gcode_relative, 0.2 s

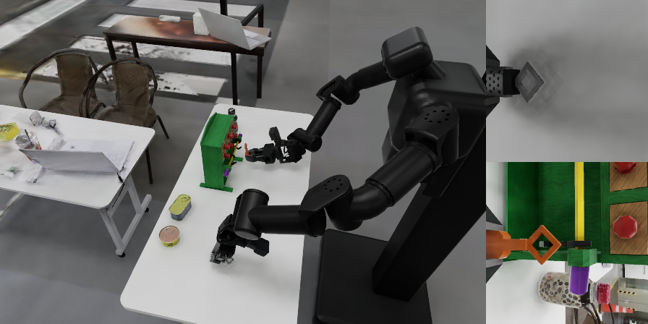R 562 -109 54, 95 2 -32, 2 -100 -1, 26. L 560 410 39, 41 6 -91, -13 99 0, 28. Camera 330 950 1042, 17 -70 -69, -97 -24 0

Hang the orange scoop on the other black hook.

T1 G91 G1 X0.0 Y0.2 Z-1.0 A0.0 B0.0 C0.0 S0.0
T2 G91 G1 X0.0 Y0.0 Z0.0 A0.0 B0.0 C0.0 S0.0
